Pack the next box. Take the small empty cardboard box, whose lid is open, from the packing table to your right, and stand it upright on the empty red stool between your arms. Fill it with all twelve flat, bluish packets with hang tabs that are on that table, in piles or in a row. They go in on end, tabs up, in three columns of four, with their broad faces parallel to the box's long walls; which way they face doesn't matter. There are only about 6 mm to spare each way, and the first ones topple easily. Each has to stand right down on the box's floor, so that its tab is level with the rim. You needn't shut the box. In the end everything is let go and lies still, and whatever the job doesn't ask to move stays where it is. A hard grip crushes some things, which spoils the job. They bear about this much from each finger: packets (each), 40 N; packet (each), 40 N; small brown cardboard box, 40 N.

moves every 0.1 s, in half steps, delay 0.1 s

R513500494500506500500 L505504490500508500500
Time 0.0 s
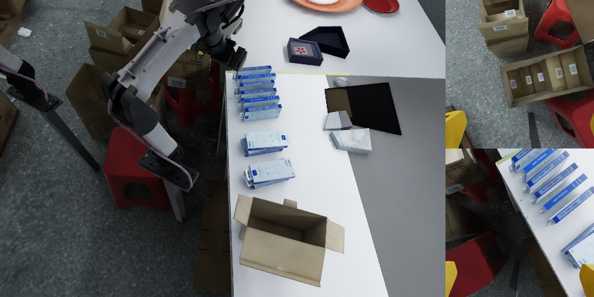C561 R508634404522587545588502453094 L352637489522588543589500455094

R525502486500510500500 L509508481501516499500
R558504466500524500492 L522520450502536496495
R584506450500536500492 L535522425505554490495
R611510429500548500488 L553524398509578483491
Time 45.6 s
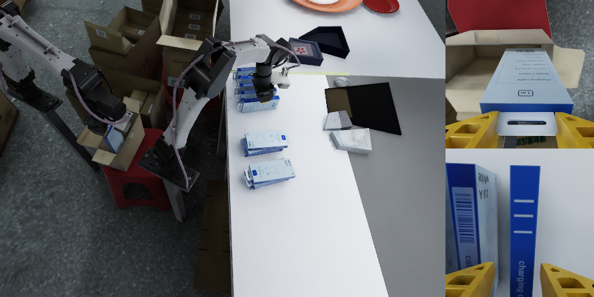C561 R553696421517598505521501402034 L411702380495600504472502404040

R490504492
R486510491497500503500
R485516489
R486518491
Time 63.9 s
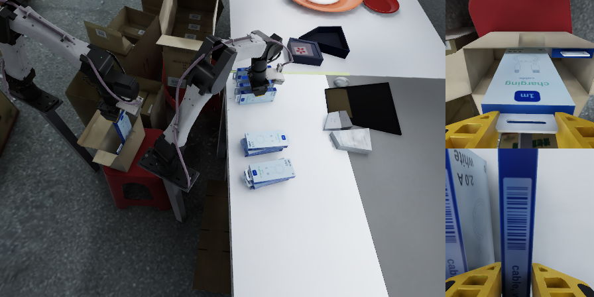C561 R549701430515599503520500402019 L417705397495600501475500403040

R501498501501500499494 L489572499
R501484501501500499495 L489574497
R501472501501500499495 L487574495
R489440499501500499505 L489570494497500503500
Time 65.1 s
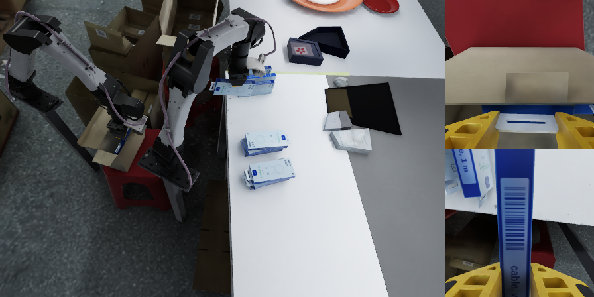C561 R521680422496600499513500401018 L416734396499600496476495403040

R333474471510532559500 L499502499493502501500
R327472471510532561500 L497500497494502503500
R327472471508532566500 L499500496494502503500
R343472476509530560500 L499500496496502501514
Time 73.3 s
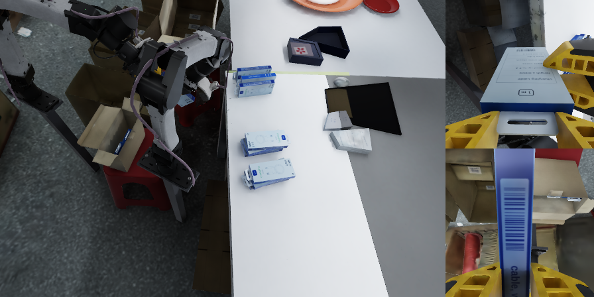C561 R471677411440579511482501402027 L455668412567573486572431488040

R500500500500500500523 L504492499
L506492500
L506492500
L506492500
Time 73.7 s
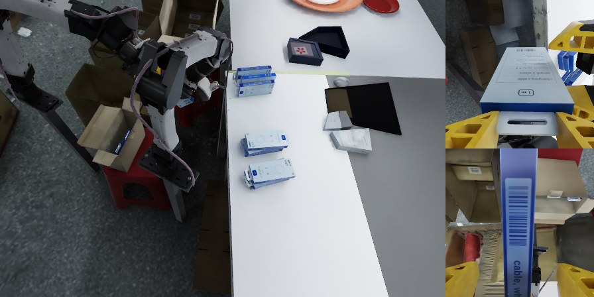C561 R471677411440579511482501402059 L454668412567573486572432488040

L506492500
L503494500
L503496500
L503496500
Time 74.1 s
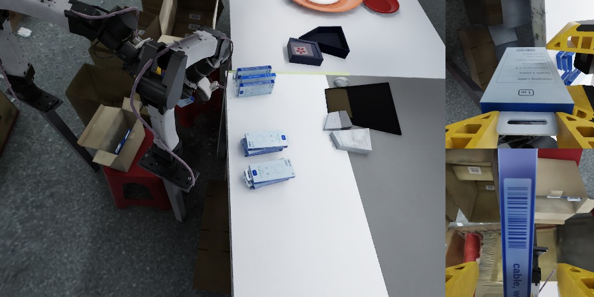C561 R471677411440579511482501402059 L455668412567573486571431488040

R509490498 L496500498503506500500
R517478495 L490500498506514503500
R552468509503496492500 L475506496517534509500
R585466528508490482500 L461510493525552515500
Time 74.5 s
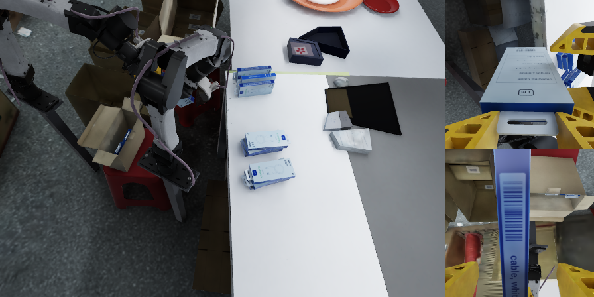C561 R472674410439579511481499402059 L454668412566574485572432484040

R624494552509480465500 L451512493533574519500
R643524565508472452500 L446516495540590520500
R657542568504466445495 L445524493541602522500
R664548564503466441495 L447540492544608525500
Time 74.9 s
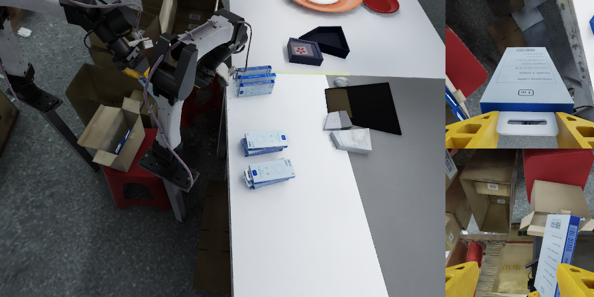C561 R490670420452587513488508401058 L444667411549585478569447451040

R671548560500468438490 L446554495544610528500
R674548555494468437490 L445554496544612528500
R679550548490470436490 L446552498546612526500
R682554542487472436490 L443550497547612528500
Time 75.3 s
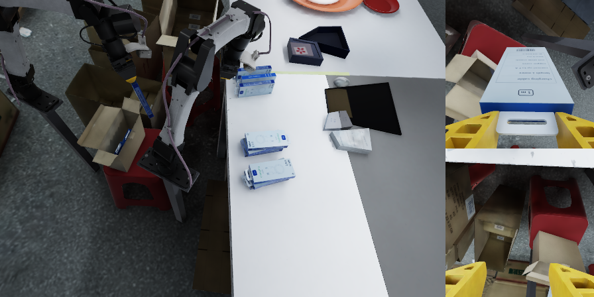C561 R515676434477597513504514401046 L432670410521595478540471413040

R669550528483476440490 L445562499547608528500
R658546519481478444493 L446574503544602528500
R620536507484482455500 L457590509536578524500
R591528499485486465500 L457606512528556528500
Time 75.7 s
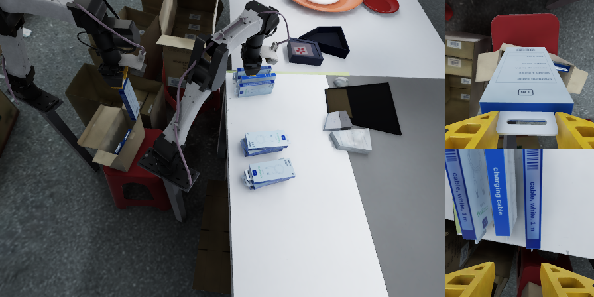C561 R539682441504599510517509402034 L425675408505600492493492401040

R554520491487490480500 L467600514519532524500
R537514493489494485500 L474588510512518519500
R526516493492496491500 L477568507508510517500
R523518493492496494500 L477552505508508517500
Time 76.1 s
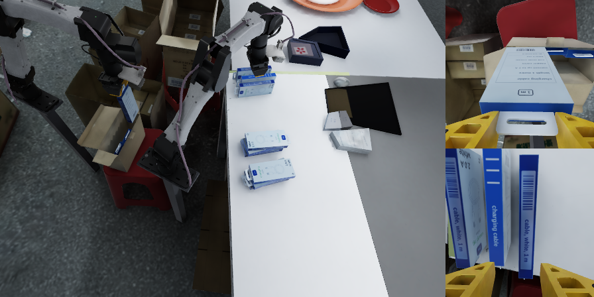C561 R546683442513599508521505402034 L423684409501600499478499403040

R520518492492498494500 L479544503506506516500
R520518492492498494500 L480542502505506517500
R515516492493498495500 L479542500505504517500
R510510496 L479542500505504517500
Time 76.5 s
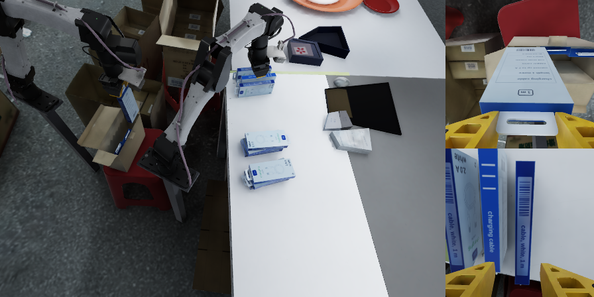C561 R547684441515599506523502403034 L423685410500600500476500403040

R506502497 L480536502504504516500
L487522501502502509500
L493508501
L496500501
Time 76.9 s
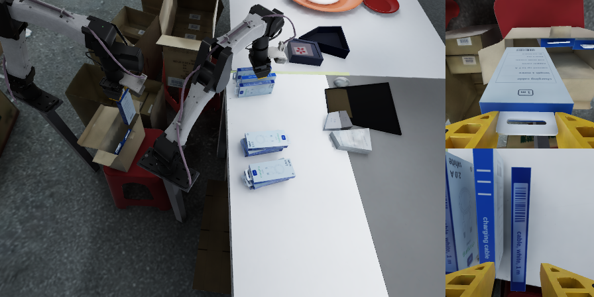C561 R549685441516599504523500403034 L420690410494600502474500403040

hold
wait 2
R493512495497502503500 L500506500
R491526490494502505500 L500516500
R485546484491502508500 L499524499
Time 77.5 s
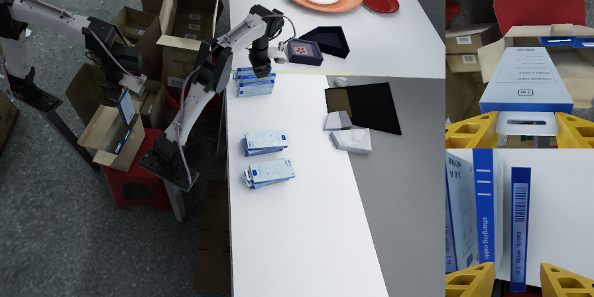C561 R549685441516599504523500403034 L420691410493600502474500403040

R478566476488502511500 L501526499
R482558481492502510500 L500526500
R488540487 L501524499
R493524495501502501500 L501516499
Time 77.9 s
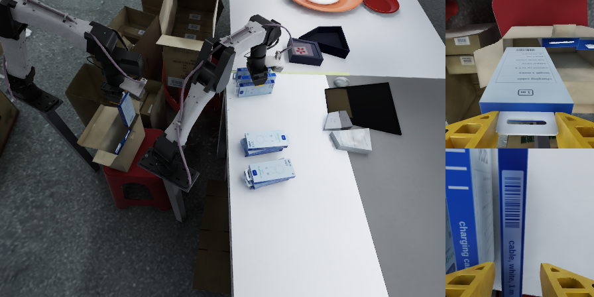C561 R547694439513599500523497403034 L419695410494600502474500403040

R492520497 L503508500
R490518495501502501500 L503506500
R492516497 L503506500
R493508498503502500495 L505506509
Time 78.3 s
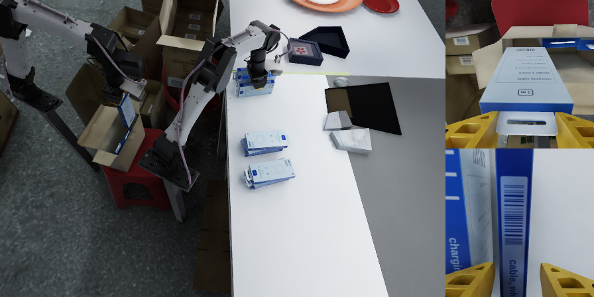C561 R548700440514599501523498403034 L419696410493600502474500403040

R494502500504502499495 L508508517
R496500501504502499493 L506506516
R497500503504502499495 L505506512
R494498500 L505504512
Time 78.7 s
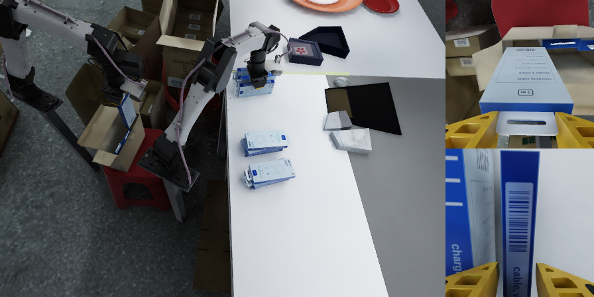C561 R549700441515599503523500403026 L419696410494600502473500404040

R492500497 L505504512
R492500497 L505510512
R490500495 L504512510
R492500494 L500516503
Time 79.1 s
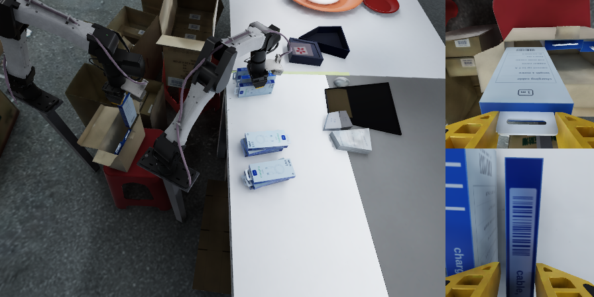C561 R549700441516599504523500403025 L420697411494600502473500404040

R490498495 L496520501
R490500495 L496520501
R490498495 L496520498
R492498497 L497512500
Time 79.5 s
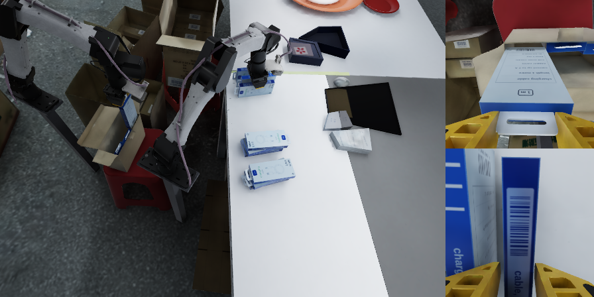C561 R549700441516599504523500403025 L420700411494600502473500404040

R494496500 L497508500
R496496501 L497504500
R496494501
R496496501
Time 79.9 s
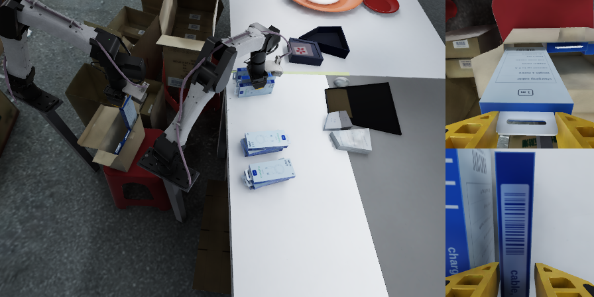C561 R549701440515599503522500402025 L420701411494600502473500404040

R497494500
R499494501
R499494501
R500494503
R501494501
R501494501
R501494501
R501494501
R501494501501500499495 L501508499
R501494501501500499495 L500516497500500503500
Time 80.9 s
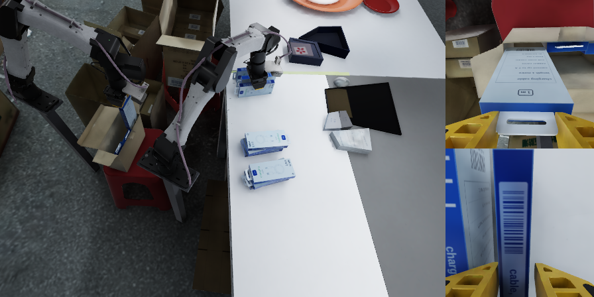C561 R549701440515599504522500402024 L420701411494600502473500404040

R501496501501500499490 L496536496
R501498499500500500491 L495554494
R500500500500500500494 L490568495
R500500500499500499495 L489574497
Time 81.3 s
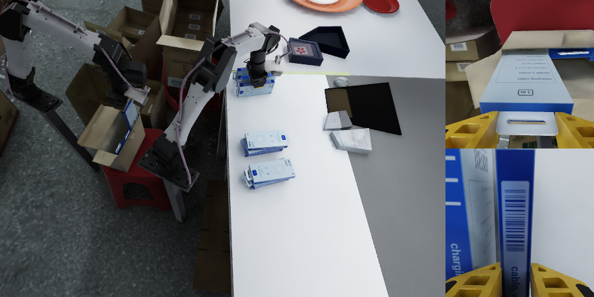C561 R549700440515599504522501402018 L420708411494600502473501404040

R500488500499498499495 L489576499
R501474499499500499505 L489576499
R493440498 L493570498499498501500
R486408502504500496500 L496566498499498499500
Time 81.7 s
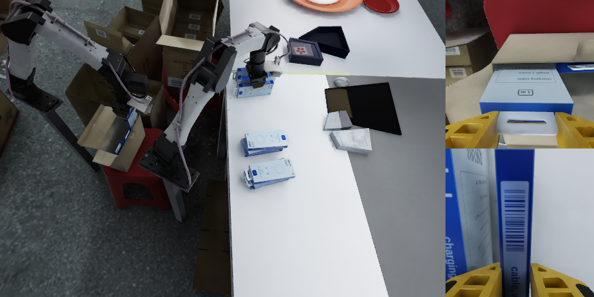C561 R547699439513599502522499402018 L419721411494600502473501404040

R446392500509502498500 L499556496497498494500
R410388496510506502500 L500550494496498493500
R372410481509510516500 L499538496
R356442469504516529500 L499530496
